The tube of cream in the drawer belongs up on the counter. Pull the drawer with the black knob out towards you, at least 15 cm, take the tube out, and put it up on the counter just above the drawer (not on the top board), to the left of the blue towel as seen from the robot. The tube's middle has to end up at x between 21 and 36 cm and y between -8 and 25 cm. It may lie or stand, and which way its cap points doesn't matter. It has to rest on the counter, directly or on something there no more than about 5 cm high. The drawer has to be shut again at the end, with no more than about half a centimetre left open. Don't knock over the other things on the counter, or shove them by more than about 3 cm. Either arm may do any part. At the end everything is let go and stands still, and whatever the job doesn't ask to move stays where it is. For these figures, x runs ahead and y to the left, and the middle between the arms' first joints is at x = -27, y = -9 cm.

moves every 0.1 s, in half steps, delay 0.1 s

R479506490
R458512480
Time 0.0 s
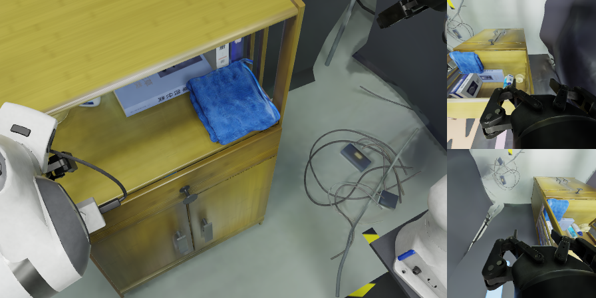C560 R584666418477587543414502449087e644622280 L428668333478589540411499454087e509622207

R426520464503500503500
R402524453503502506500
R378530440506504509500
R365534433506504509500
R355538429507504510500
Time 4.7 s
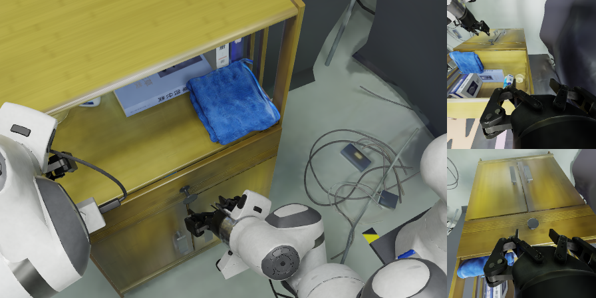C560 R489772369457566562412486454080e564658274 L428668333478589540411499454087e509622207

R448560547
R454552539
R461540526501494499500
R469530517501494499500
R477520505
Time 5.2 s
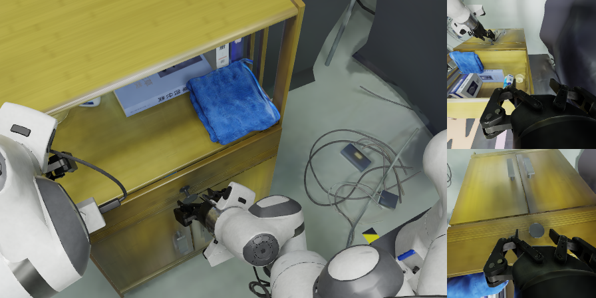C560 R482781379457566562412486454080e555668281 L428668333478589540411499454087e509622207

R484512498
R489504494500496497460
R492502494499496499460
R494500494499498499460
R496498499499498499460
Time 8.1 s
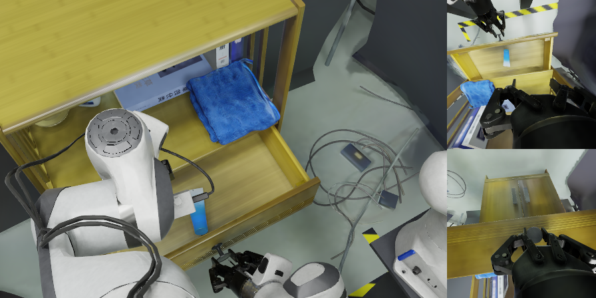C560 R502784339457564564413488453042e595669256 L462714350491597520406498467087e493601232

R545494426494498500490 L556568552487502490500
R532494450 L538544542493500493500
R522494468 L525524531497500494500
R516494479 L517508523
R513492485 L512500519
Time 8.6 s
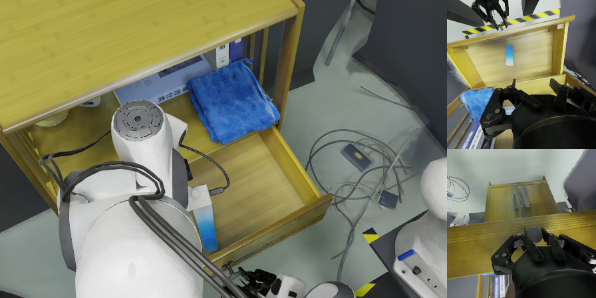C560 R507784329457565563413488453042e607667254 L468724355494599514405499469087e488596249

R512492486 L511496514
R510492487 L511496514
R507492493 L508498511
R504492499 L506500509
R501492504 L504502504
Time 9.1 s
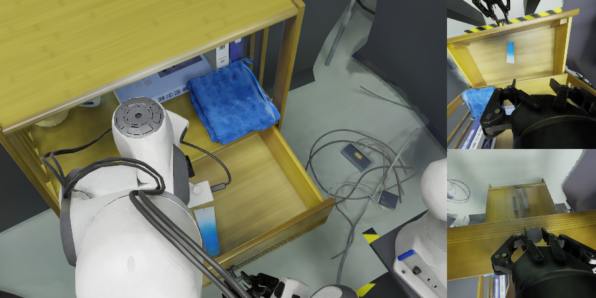C560 R508784326457566561413487453042e608665254 L470724357495599515405500469087e488595250

R498492510
R497492511
R497492511
R497492511
R497492511
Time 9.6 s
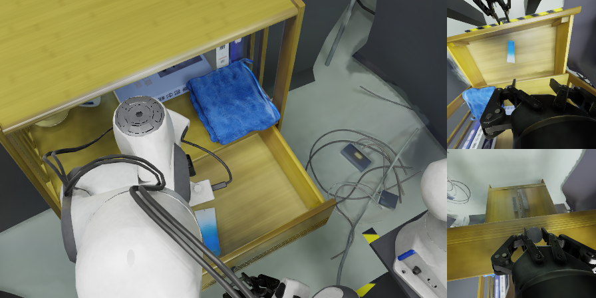C560 R508784326457567561413487453042e608665254 L470724357496599514405500469087e487595252

R497492511 L504504501499500499500e497498508
R497492511 L523520509496502496500e487496532
R497492511 L545544518490506490500e475494569
R497492511 L569572525485508484500e465494613
R497492511 L584604529478510483500e463500656
R497492511 L589632528473512484500e472514692
R498492510 L583656522472512488500e491532715
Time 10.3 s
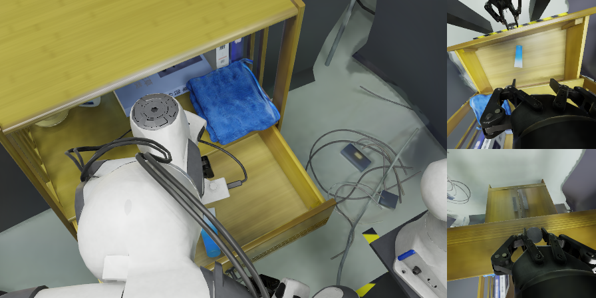C560 R508784326457567561413487453042e608665254 L482733359503600508404505473087e485595264

R498492510 L572668514469510494500e514552718
R497492511 L554670504472510500500e534566704
R498492510 L535658499474510505500e549574676
R498492510 L517632497480512508500e553572638
R498492510 L501594501487510507500e541556594
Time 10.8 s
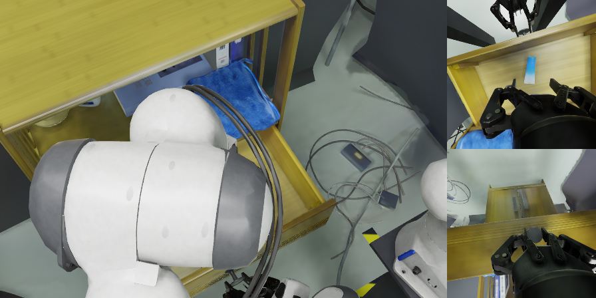C560 R508784326457567561413487453042e608665254 L496761358506599490403503477087e487602296

R498492510 L493552507494508506500e525534551
R498492510 L486520511499506501500
R497492511 L484500510
R498492510 L483492508
R498492510 L484490504
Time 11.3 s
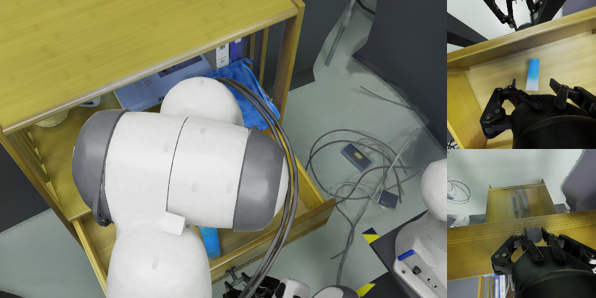C560 R508784326457567561413487453042e608665254 L498771358503599485402500478087e492609308

R498492510 L486492503
R498492510 L487492501
R498492510 L494492500
R498492510 L499492499
R498492510 L501492499
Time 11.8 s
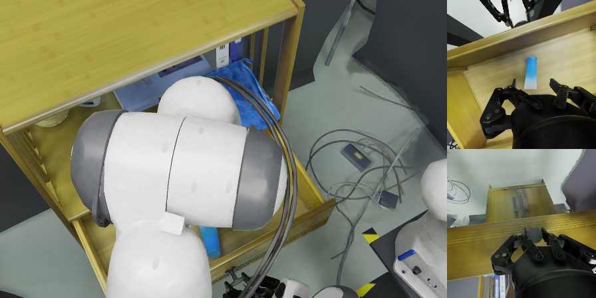C560 R508784326457567561413487453042e608665254 L496771359503599486402500480087e491609308

R498492510 L501494496
R498492510 L501496496
R498492510 L502498493
R497492511 L500498492
R498492510 L502498493
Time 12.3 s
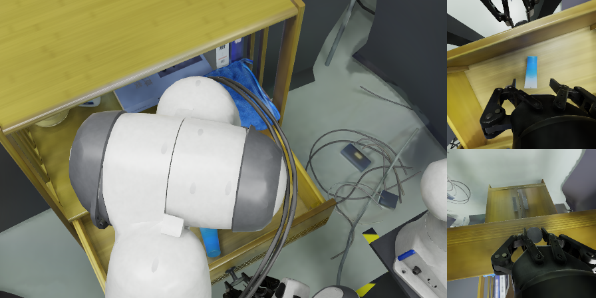C560 R508784326457567561413487453042e608665254 L496770359503599486402500480087e491609307

R498492510 L500500494
R498492510 L500500497
R497492511
R498492510
R497492511
R498492510 L500514497500500500493
R498492510 L499528496500500500493
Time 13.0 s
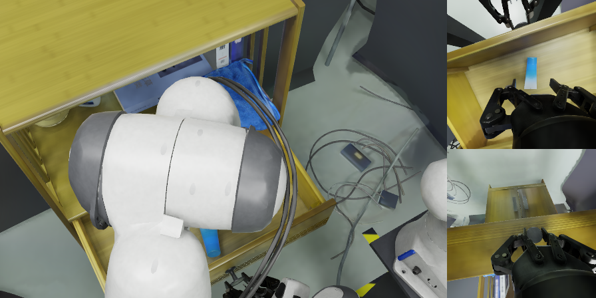C560 R508784326457567561413487453042e608665254 L496770358503599485402500480086e491609307

R498492510 L497552491500500500495
R498492510 L497574491
R497492511 L499590496
R498492510 L500598497
R498492510 L501590501
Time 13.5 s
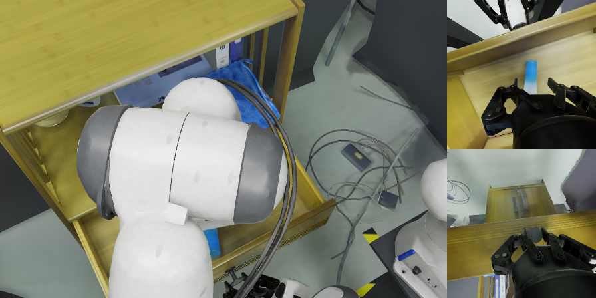C560 R508784326457567561413487453042e608665254 L495777355503599484402500480080e492612311

R497492511 L503582509
R498492510 L504566516
R498492510 L505556517
R498492510 L507542518
R497492511 L507532518
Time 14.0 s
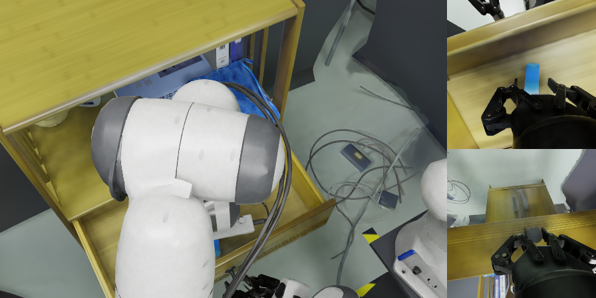C560 R508784326457567561413487453042e608665254 L495787353502599484402499480080e493619319

R498492510 L507524518504500499460
R498492510 L505520517504500499460
R498492510 L504518513501500499460
R498492510 L501514507501500499460
R498492510 L501508504501500499460
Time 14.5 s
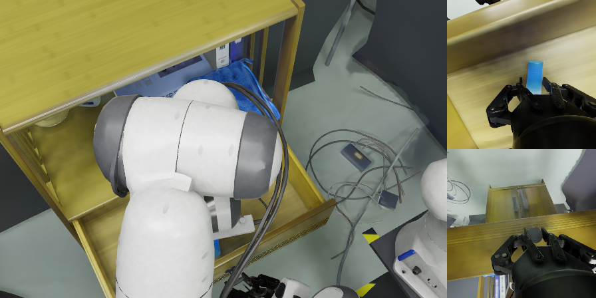C560 R508784326457567561413487453042e608665254 L496789355503599485402500480052e492621322

R497492511 L501504501500500500460
R497492511 L500500500500500500462
R498492510 L501500499500500500465
R498492510 L501500499500500500465
R498492510 L501500499500500500465
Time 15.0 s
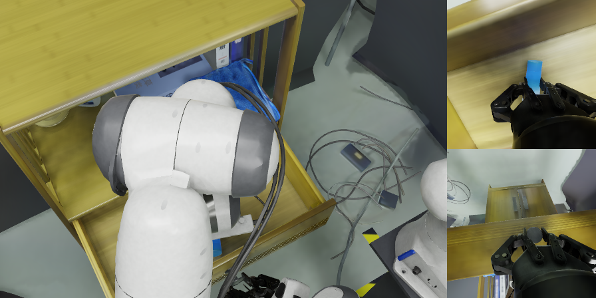C560 R508784326457567561413487453042e608665254 L496790355503599486402501480034e492621322

R498492510
R498492510
R498492510
R498492510
R498492510 L499482499
R498492510 L497464497503500503490
R498492510 L496434496506500503490
R498492510 L493404493508500503490
R498492510 L489374486510500504490
R498492510 L486356477510498504490
R498492510 L488348467507498504490
R498492510 L491346462507496504490
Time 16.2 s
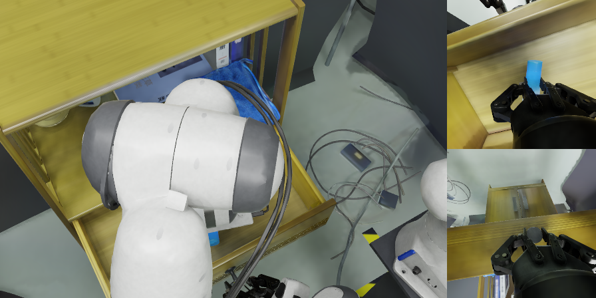C560 R508784326457567561413487453042e608665254 L494777359502600492402501480034e491613312

R498492510 L488348462507496504490
R498492510 L486352463508496503490
R498492510 L466372477514494503490
R498492510 L451394489520492503490
R498492510 L445424495520492503490
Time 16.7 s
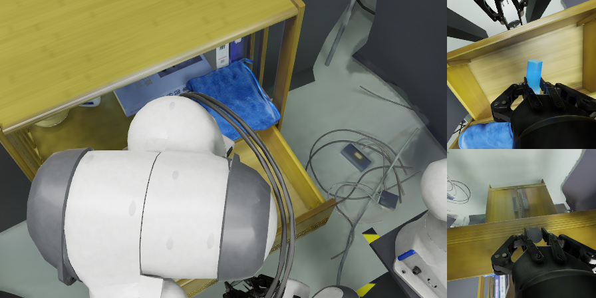C560 R508784326457567561413487453042e608665254 L489755361499600501402499480034e486600291

R498492510 L448448498517492503490
R498492510 L468468492513494502490
R498492510 L485482487506496500490
R498492510 L500488483
R498492510 L504490482
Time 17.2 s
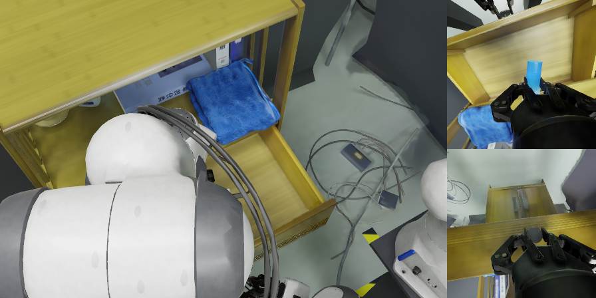C560 R508784326457567561413487453042e608665254 L480747363497600509402499478034e481597282

R498492510 L504490482
R498492510 L504490482
R498492510 L506490483
R498492510 L506490489
R498492510 L507494493
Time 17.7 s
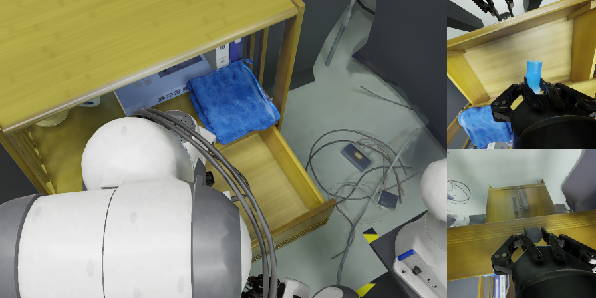C560 R508784326457567561413487453042e608665254 L480747362497600509403499477034e481596281

R498492510 L506496497
R498492510
R498492510
R498492510
R498492510 L499504501
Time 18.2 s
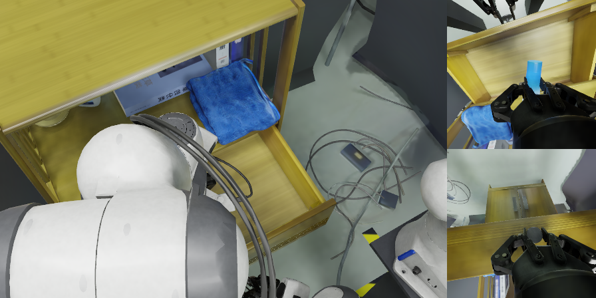C560 R508784326457567561413487453042e608665254 L481746361497599510403500477034e480596279

R498492510 L499504501
R498492510 L499504501
R498492510 L499504501
R498492510 L499504501
R498492510 L499504501
R498492510 L499504501
R498492510
R498492510
R498492510 L499500504
R498492510 L499498504
R498492510 L499498504
R498492510
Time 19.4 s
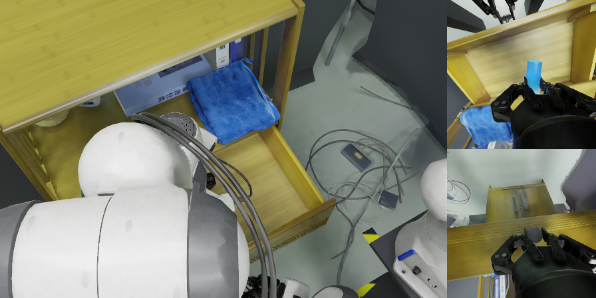C560 R508784326457567561413487453042e608665254 L481746361497599510403500477034e480596279

R498492510
R498492510
R498492510
R488494528 L484500513504498501490
R478494546 L471498525508498503490
R464494574 L448496545515496504490
R451494598 L430496560521494505490
R438496622 L413498571525492506490
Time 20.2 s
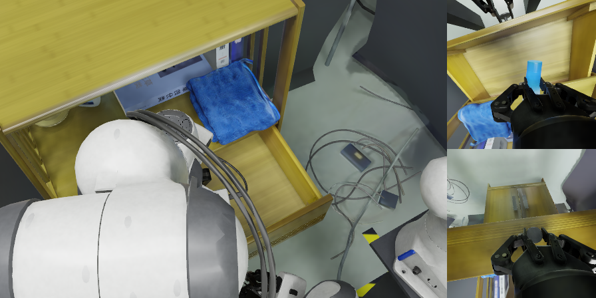C560 R506784330457567561413487452042e602665255 L477745364496599513403499476034e480597281

R429496636 L406500578527494507490
R423498647 L401500582528496509490
R419498652 L401500582528496509490
R419500652 L408500578527496507490
R420500650 L417502572524496507490
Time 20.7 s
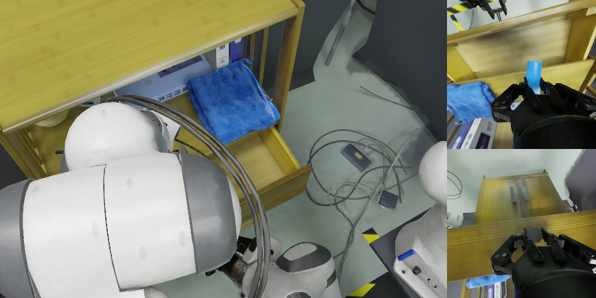C560 R495784351457568559413486452042e577665264 L461744378491595528404499471034e479599289

R426500636506502500490 L437504561520498506490
R432502625506502500490 L448508553518498504490
R445502604506502500490 L464516543514500503490
R452502588506502500490 L471524536513500502490
R462502570506502500490 L478534529510502502490
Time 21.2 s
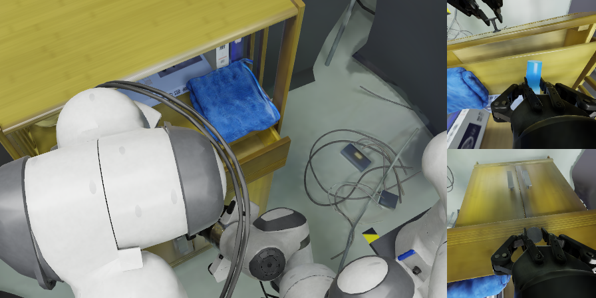C560 R484784370457568559413486452042e558667277 L449745387487592537405499468034e476603298

R468504559 L484540524510502502490
R471504553 L490542518507502502490
R472504552 L494544517507502502490
R471504553 L496540515506502500490
R470504555 L496538515506502500490
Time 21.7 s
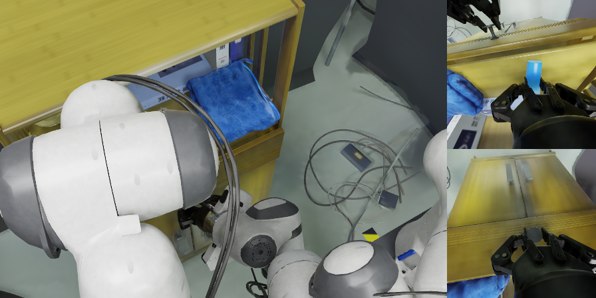C560 R481783376457568560413487453042e553667282 L447753390486591539405499468034e474608306

R468504556 L497528508
R468504556 L499520504
R471504551 L501512501
R471504551 L501508499
R471504551 L501504499
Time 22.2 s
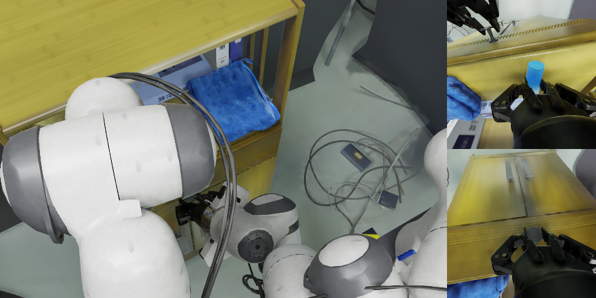C560 R480783378457568560413487453042e552668284 L446756391486591539405499468034e473611311

R471504551 L501504499
R471504551
R471504551
R471504551 L501500496
R471504551 L501500496
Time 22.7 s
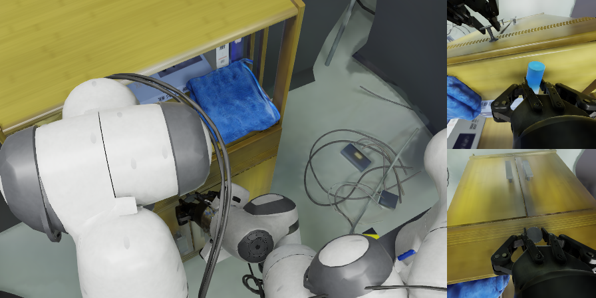C560 R480783378457568560413487453042e552668284 L446757392487590541405500469034e472612312

R471504551 L501500496
R471504551 L501500496
R471504551 L501498496
R471504551
R471504551
R471504551
R481504535 L500496497500500500535
R488504520 L500496497500500500536
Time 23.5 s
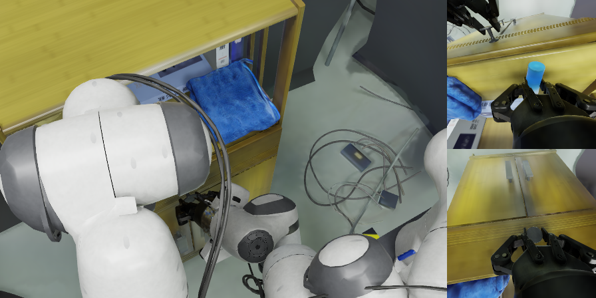C560 R480783378457568560413487453042e552668284 L447757391487590541405500469034e472612312

R493504513 L500496500500500500535
R496504507 L500494503500500500527
R497502506504500501532 L499492504501500501518
R499500504504500501532 L499492504501500501509
R499500504504500501532 L501476499
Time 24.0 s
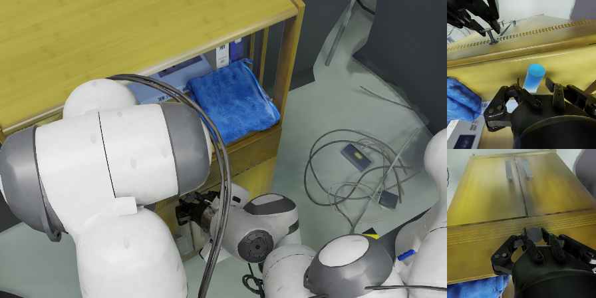C560 R480783379457567560413486453046e552667284 L447757390487590540405500469069e472611311

R496514490501498499525 L506460489
R501524458497498497515 L510438470
R504520438494496497505 L512422449
R522506420494496497500 L512416429497500500506
R541494410494498497500 L514416417496498499506
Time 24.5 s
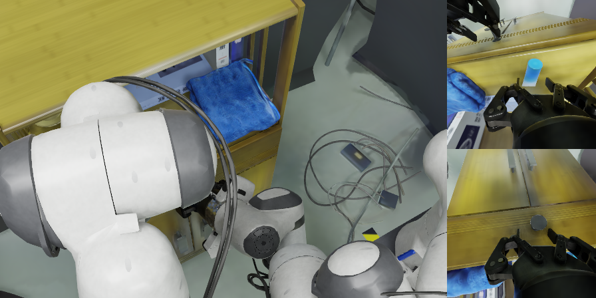C560 R483776382456564564413487453074e555666281 L448750389486589543405500469071e474607305

R559492409493498496500 L512430418496498499506
R570494412493500496500 L515444424
R566502425493500496505 L516466448
R555508433492500497505 L515482466
R528520448492500497500 L509494483
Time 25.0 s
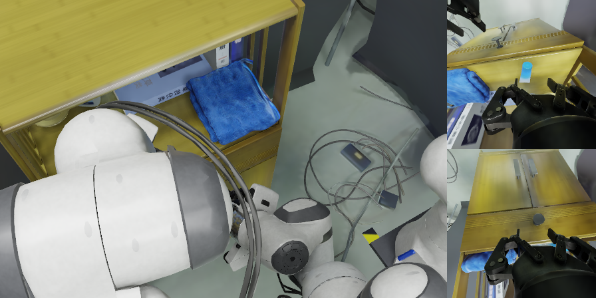C560 R495768372456563564413488452077e566658272 L449738378485589542405499468078e477599288

R506528458490500498500 L502500490
R488534464492500500500 L500502494
R479536467492498500500 L499502496
R475538466492498500500
R475538466493498498500
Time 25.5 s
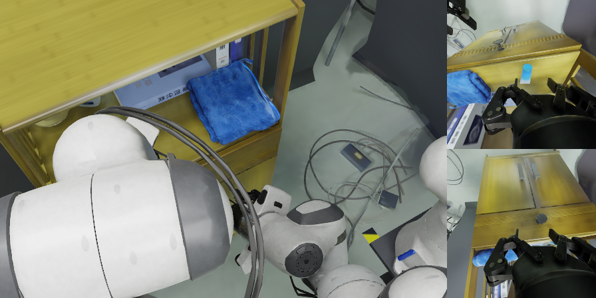C560 R500766370457564564413488453079e570655270 L450738376486590541405500468078e477598286

R476538467493498498500
R481536474494498497500
R489526489
R494518503
R500508508
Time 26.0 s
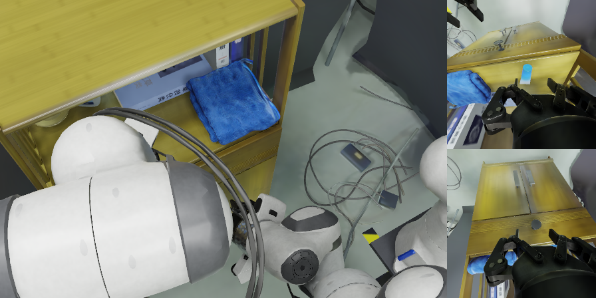C560 R497770365456566561413486452079e569655270 L450738376486590541405500468078e477598285

R501504507
R503502506
hold
hold
hold
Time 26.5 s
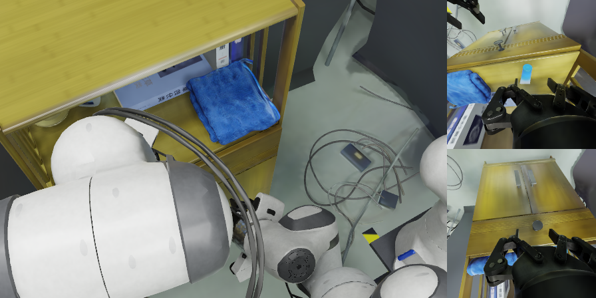C560 R497771367457566561413488453079e568656271 L450738376486590541405500468078e477598285

R500498497
R499496496
R500496497
R500496497
hold
hold
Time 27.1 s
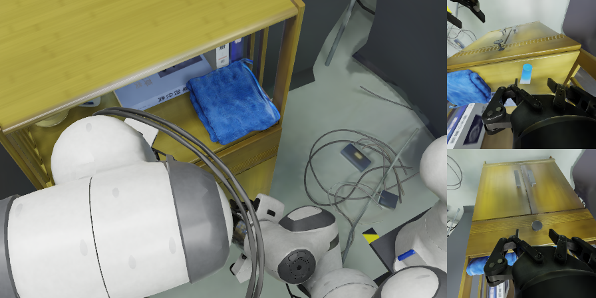C560 R497771366457566561413487452079e569656271 L450738376486590541405500468078e477598285

R503496503
R503496503
R503496503
R503496503
R503496503
R503498503
R501498501
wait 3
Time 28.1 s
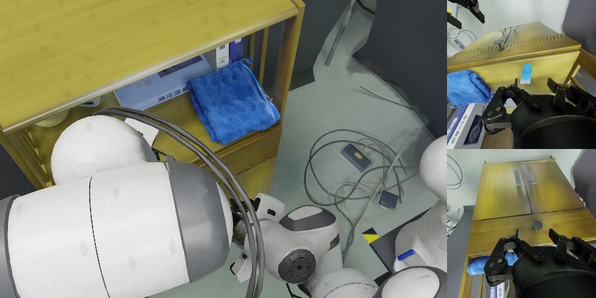C560 R497771366457566561413488452079e569656271 L450738376486590541405500468078e477598285

hold
hold
hold
hold
hold
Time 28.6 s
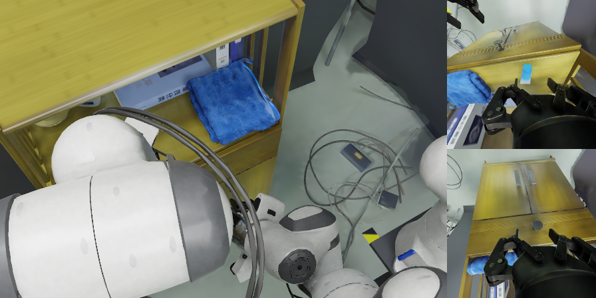C560 R497771366457566561413488452079e569656270 L450738376486590541405500468078e477598285

done
